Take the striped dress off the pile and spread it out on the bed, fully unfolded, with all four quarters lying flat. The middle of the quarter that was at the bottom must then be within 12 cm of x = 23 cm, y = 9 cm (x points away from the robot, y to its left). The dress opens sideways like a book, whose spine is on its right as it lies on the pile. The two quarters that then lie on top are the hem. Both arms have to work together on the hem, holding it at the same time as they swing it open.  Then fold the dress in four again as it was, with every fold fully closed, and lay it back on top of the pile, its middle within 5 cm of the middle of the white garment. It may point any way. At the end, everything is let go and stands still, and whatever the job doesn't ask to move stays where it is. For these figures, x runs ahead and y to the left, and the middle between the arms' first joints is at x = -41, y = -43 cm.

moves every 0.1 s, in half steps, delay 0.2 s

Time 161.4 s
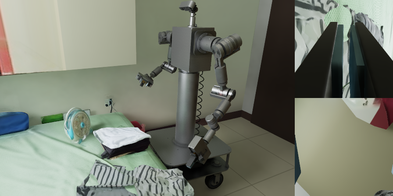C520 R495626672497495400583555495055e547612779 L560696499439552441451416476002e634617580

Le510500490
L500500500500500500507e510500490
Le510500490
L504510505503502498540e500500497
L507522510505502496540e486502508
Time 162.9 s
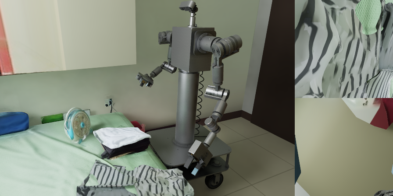C520 R495626672497495400583555495055e547612779 L563707503442563449442424471081e626618582

L504520505504500495500
L502526506505500494500
L499526506505500494500
L502526503505502494500
L501526504505502494500e489504486
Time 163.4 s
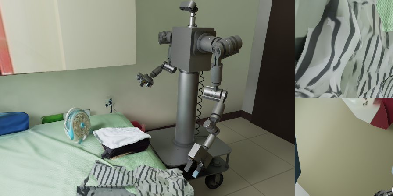C520 R495626672497495400583555495055e547612779 L565714505445569453438429468082e622619581

L502520503505500494500
L497520502504500495500
L497526500502500493500
L497526500504500492500
L496522498502500493500
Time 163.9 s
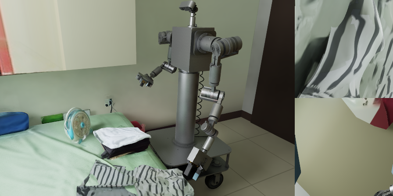C520 R495626672497495400583555495055e547612779 L565721506449575457433434465082e617619578

L495520496502500493500
L496518498504500495500
L496514498e492502486
L497514500500500497500
L498512497501500494500
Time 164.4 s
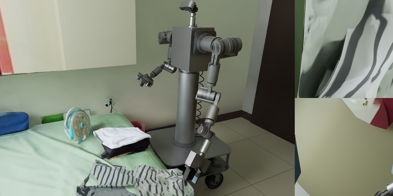C520 R495626672497495400583555495055e547612779 L564726506454579459429439464082e610620574

L495512496
L496512498500500497500
L499510498502500496500
L496508498502500496500
L496508498
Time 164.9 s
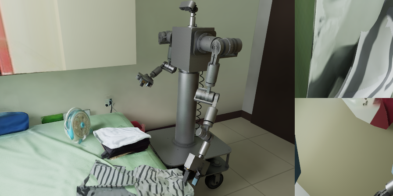C520 R495626672497495400583555495055e547612779 L564730506457581460427442463082e607620571

L499506498e503502490
L499506498500500497500
L500506500
L497504500e500500493
L499506498
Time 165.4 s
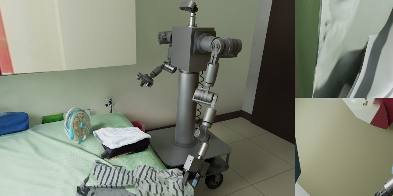C520 R495626672497495400583555495055e547612779 L564732506459582460425445463082e604620568

L499506498502500499500
L499504498
L499504498500500497500
L499504498
L497504500
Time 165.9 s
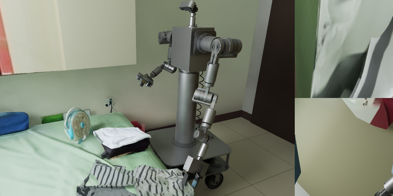C520 R495626672497495400583555495055e547612779 L564734505460583461425446463082e603620566

L499504498
L499504498
L499504498500500497500
L500504500
hold
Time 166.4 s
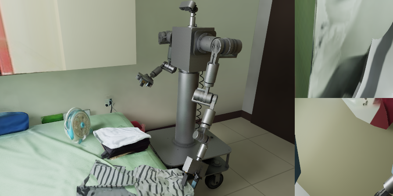C520 R495626672497495400583555495055e547612779 L563735505461583461424447462082e602620564

hold
hold
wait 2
L496504498
L493504498
L493504498
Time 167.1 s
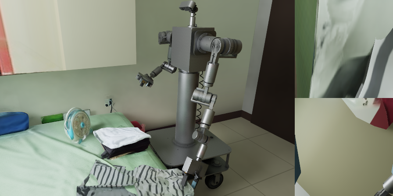C520 R495626672497495400583555495055e547612779 L563735505461584461424447462082e601619563

L493504498
L495502496502500499500
L495502496
L495502496
L496502498
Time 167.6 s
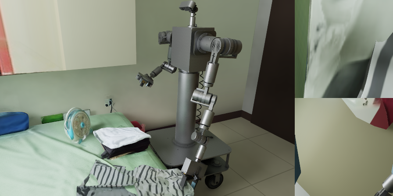C520 R495626672497495400583555495055e547612779 L561736504462584462424448462082e600619560

L497502500
L496500498
L496500498
L494500499
L496500498
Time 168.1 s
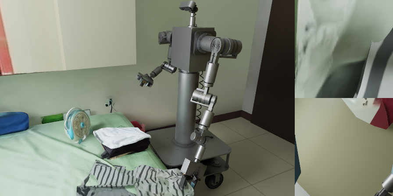C520 R495626672497495400583555495055e547612779 L560737504462584462424448462082e599619558

L494500499
L496502498
L496502498
L496500498
hold
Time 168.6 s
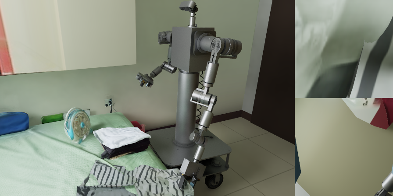C520 R495626672497495400583555495055e547612779 L559737503462584462424448462082e598619557

hold
hold
L500500500500498500460
L500500500500498500460
L498500501500500500460
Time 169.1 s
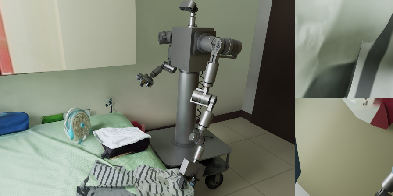C520 R495626672497495400583555495055e547612779 L559737503462584462424448462074e598619556

L500500500500500500460
L501500502500500500460
L500500500500500500460
L499500498500500500460
L500500500500500500461
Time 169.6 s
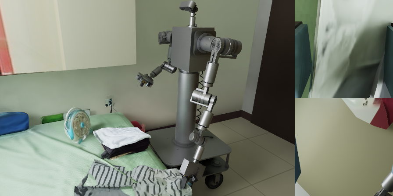C520 R495626672497495400583555495055e547612779 L558737502462584461424447462040e598618556

hold
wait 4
L508500504
L516500508
L521500512
L525500514
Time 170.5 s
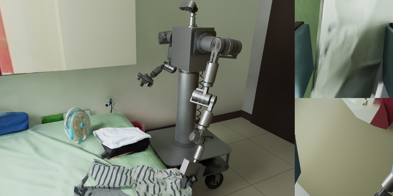C520 R495626672497495400583555495055e547612779 L559736502462584461424447462039e599619557

L525500514
L518500511
L517500510
L517500510
L517500510
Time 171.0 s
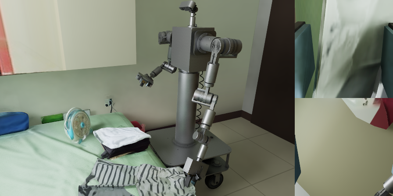C520 R495626672497495400583555495055e547612779 L564736505462584461424447461037e602620563

L516500508
L513500508
L512500509
L510500507
L508500504
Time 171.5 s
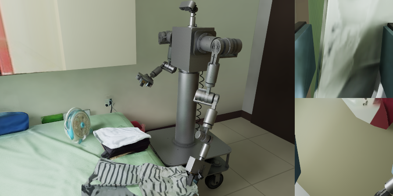C520 R495626672497495400583555495055e547612779 L568736507462584461424447461036e606620566

L508502504
L508502504
L508500504
L506500505
L506500505
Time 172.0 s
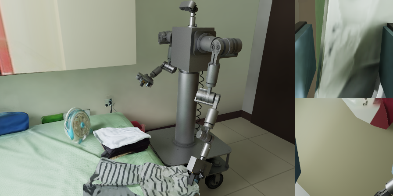C520 R495626672497495400583555495055e547612779 L570736508462584461424447461036e607620568

L508500504
L505500504
L505500504
L505500504
L505500504
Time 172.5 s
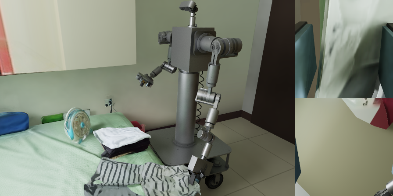C520 R495626672497495400583555495055e547612779 L571735509462584461424447462035e609620569

L505500504
L505502504
L505502504
L504500502
L505500504
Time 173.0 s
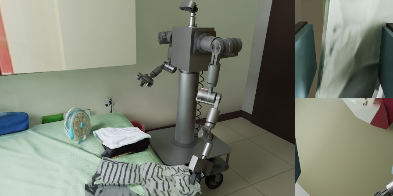C520 R495626672497495400583555495055e547612779 L572735510462584461425447461035e610620570

L507500502
L504500502
hold
hold
hold
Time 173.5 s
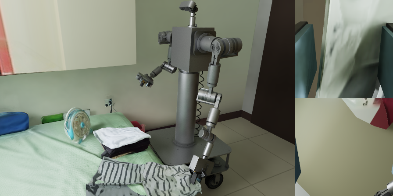C520 R495626672497495400583555495055e547612779 L573735510462584461424447462035e612620570

hold
L504494502498500507490
L507486502494500512490
L511480504492500513467
L509476506492500516469
L508486507494502509472
L506486505496502508475
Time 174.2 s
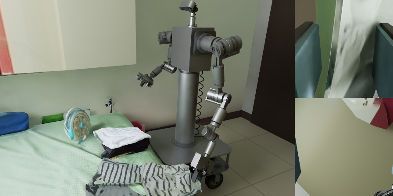C520 R495626672497495400583555495055e547612779 L574732511454577456431438463027e625620568

L501476502495500514476
L504478502494500512478
L503478500494500509479
L501474502494498509481
L500472500494498512482
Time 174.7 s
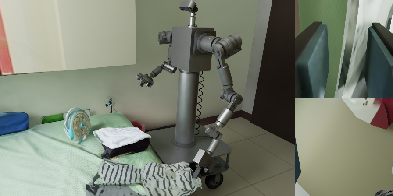C520 R495626672497495400583555495055e547612779 L575726512446570453437429467019e637618561

L500480500497498510483
L500480500498500507485
L497474500494498509485
L497474500494498509486
L497474500496498508490
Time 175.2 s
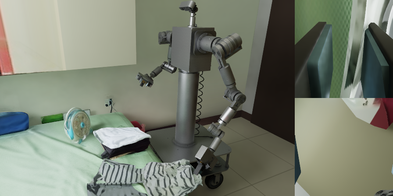C520 R495626672497495400583555495055e547612779 L576720512441563449443423471015e642617561

L496472498496498508490
L495472496496498508490
L495474496498498507490
L493474498498498507490
L496480498498498507490
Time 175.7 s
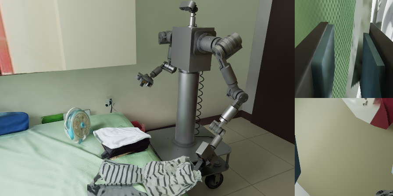C520 R495626672497495400583555495055e547612779 L574713512437556446448418475013e646615563

L496480498
L492476496500498503490
L492474496497498502490
L492472496
L493474498500496503490
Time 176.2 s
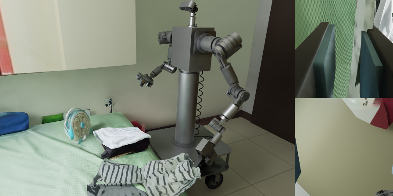C520 R495626672497495400583555495055e547612779 L572706511436553444451416477012e649614566

L492474496
L489476496500500500490
L490474493499500498490
L491474494
L491474494502498499490
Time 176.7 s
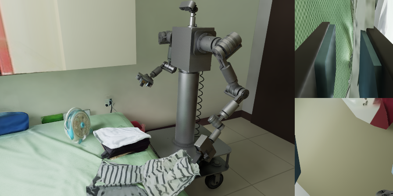C520 R495626672497495400583555495055e547612779 L570700510436552443451416478011e650613573

L491476494e470500557
L494486495
L499496498
hold
hold
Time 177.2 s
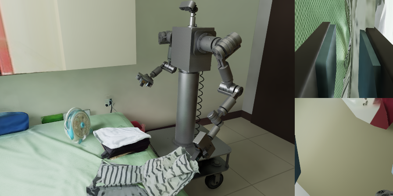C520 R495626672497495400583555495055e547612779 L568695510437553443449417478011e646612583

hold
hold
hold
hold
hold
L493490498501500494490
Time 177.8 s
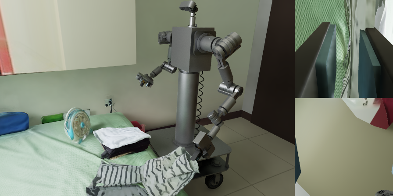C520 R495626672497495400583555495055e547612779 L568695510437553443450416477011e645612585

L488482494503500490490
L487476490502496493490
L486476491502498493490
L487476492505498494490
L485476494505498494490
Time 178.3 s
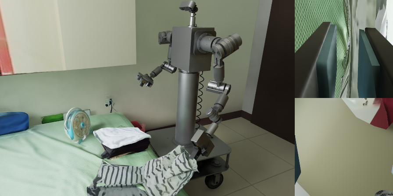C520 R495626672497495400583555495055e547612779 L566691508440558444445420476010e632613596

L489486498
L490488497501502494491
L485484494503500490491
L482480493503500490491
L484480495502502493491
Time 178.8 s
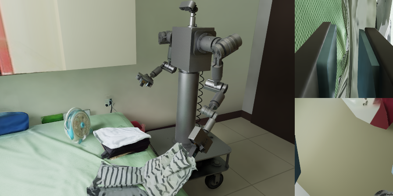C520 R495626672497495400583555495055e547612779 L563686506445563446440424472010e627613598

L482478493502502493491
L484478492503502490491
L489488496
L488488494502500496491
L484484492504500492491e500510480
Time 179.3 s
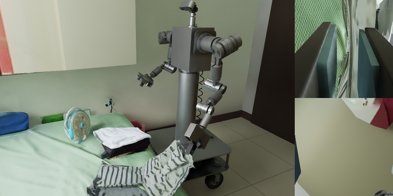C520 R495626672497495400583555495055e547612779 L559681505450569448435430471010e625614596

L478480491501500492491e502512473
L481482492501502492491
L481482492504502492491
L480480490504502492491
L486488495e510510470
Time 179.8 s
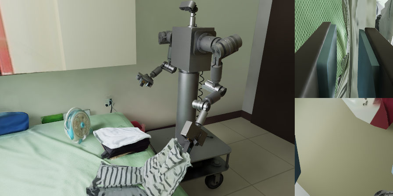C520 R495626672497495400583555495055e547612779 L555677503455574450430436468010e623616591

L485488494501500494491e515510464
L484486492503502490491
L477482490501502492491
L479484488503502490491
L477484490504502492491e495512444
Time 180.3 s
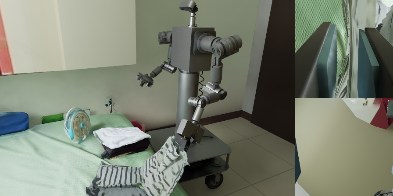C520 R495626672497495400583555495055e547612779 L551673501460579453426442466010e621619583

L477482490503500490491e499512438
L488488494501502494491
L484490495502502496491
L481490492503502490491
L476484488503502490491e474504452
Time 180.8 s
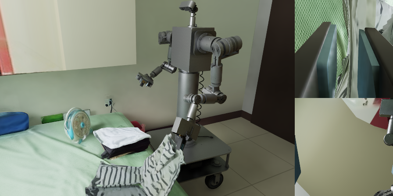C520 R495626672497495400583555495055e547612779 L546669499466583456422449465010e616621572

L476484488503500490491e476502448
L478486487503502490491
L476486488504502492491
L485490494
L485490494501500494491
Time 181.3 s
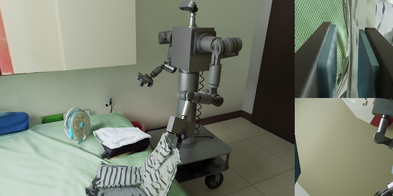C520 R495626672497495400583555495055e548612779 L540665496473587459417457463010e608621562

L480490490503500490491
L473488488504502492491
L474488489504502492491e465490464
L476488488503502490491
L476488488503502490491
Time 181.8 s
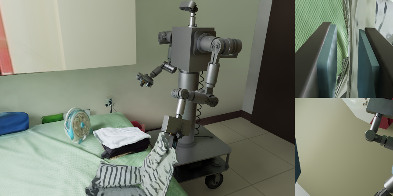C520 R495626672497495400583555495055e548612779 L535663494479590462415464462010e598620556

L485492494
L484494492502500496491
L478494491504500492491
L476490488503502490491
L476492488503502490491
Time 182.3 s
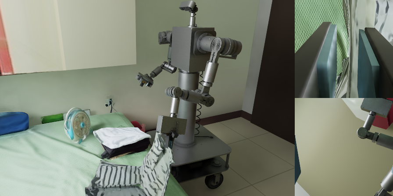C520 R495626672497495400583555495055e548612779 L530661491486592464412471461010e590616549

L477492490504502492491
L480492490502502493491
L484494492502502493491
L485494494502500493491
L485496494501500494491
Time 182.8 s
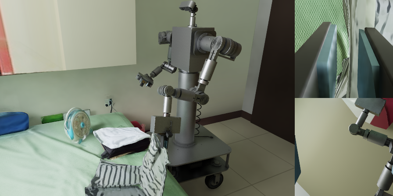C520 R495626672497495400583555495055e548612779 L524659489493594468410480461010e580611544

L485496494502502496491
L488498494502502496491
L489498496502502496491
L489498496502500496491
L492498496
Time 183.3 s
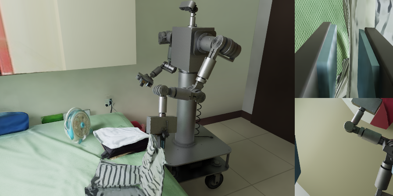C520 R495626672497495400583555495055e548612779 L521659487497595469410484460010e575607540

L492498496500502497491
L492498496502502496491
L495498496
L495498496500502497491
L496500498
